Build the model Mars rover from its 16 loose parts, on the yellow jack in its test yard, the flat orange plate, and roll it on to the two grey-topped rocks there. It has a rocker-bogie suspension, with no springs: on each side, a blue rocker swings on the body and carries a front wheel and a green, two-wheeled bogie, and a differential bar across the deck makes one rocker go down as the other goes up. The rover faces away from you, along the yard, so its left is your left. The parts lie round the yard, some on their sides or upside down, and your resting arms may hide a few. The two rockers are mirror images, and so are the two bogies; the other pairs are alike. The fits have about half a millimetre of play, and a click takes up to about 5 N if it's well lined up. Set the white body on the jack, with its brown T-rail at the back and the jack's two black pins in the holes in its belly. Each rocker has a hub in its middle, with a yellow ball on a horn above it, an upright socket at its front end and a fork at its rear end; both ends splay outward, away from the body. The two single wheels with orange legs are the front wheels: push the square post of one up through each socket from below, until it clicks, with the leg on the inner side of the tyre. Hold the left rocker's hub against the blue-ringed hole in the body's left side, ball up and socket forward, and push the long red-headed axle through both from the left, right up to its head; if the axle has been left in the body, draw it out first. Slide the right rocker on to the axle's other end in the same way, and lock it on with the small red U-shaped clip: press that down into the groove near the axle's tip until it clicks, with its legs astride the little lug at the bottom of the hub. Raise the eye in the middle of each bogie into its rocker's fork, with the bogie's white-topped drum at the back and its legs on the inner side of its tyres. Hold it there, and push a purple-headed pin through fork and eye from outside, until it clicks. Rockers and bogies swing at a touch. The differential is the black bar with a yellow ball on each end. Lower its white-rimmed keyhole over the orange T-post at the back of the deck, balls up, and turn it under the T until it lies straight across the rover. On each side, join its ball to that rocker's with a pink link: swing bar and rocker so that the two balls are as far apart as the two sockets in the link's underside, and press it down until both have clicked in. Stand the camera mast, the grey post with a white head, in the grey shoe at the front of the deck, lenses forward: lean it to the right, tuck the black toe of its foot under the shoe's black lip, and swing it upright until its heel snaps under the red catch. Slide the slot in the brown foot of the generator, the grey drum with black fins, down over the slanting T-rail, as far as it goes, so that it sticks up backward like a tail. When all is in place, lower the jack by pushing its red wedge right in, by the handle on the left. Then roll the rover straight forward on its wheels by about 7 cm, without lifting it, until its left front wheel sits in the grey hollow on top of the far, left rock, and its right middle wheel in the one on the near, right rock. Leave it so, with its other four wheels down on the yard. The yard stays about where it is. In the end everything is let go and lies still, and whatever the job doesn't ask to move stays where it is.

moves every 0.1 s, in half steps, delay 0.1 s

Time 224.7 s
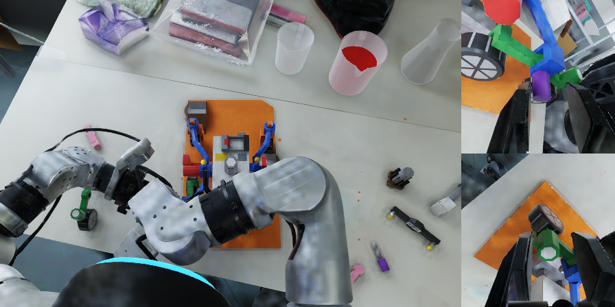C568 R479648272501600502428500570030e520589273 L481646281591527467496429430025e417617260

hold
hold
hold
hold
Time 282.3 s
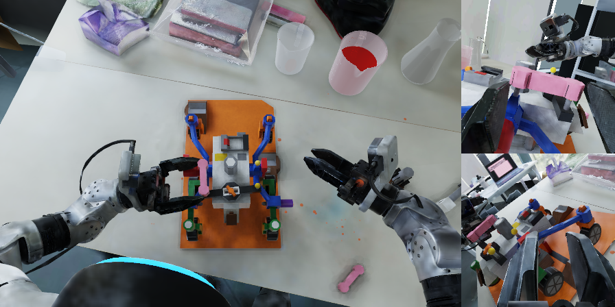C568 R534628301422512562560544567020e569611226 L492630290596473511506480402061e418623258

L506502497
L504506497
L504508497
L502510498
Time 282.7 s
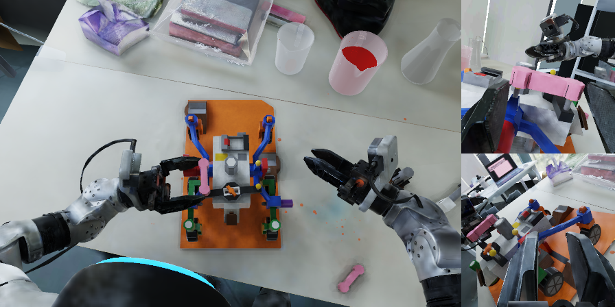C568 R534628301422512562560544567020e569611226 L493629290596474511506480402061e418623258

L504510497
L504510497
L504510497
L501510496
L502496498507500503490
L502484500519500503490
L502480500523500505490
L502478500523500505490
L502482500514500502490
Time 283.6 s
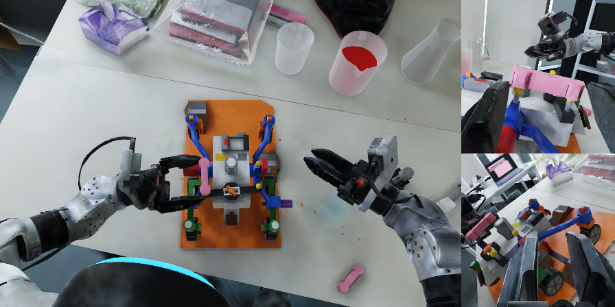C568 R534628301422512562560544567020e569611226 L493628289597476509506487401061e418622258

L500488500508500501490
L500492500
L498494502
L500494502
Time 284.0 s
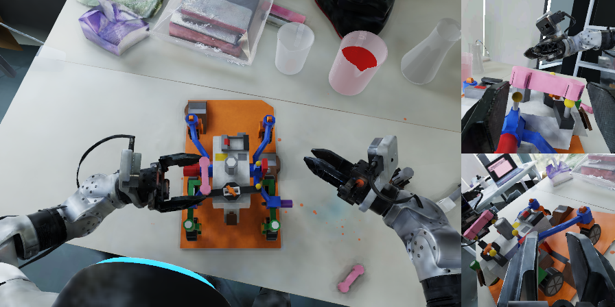C568 R534628301422512562560544567020e569611226 L493627289597477508506491401061e418621259

L498494502
L498496500
L500496500
hold
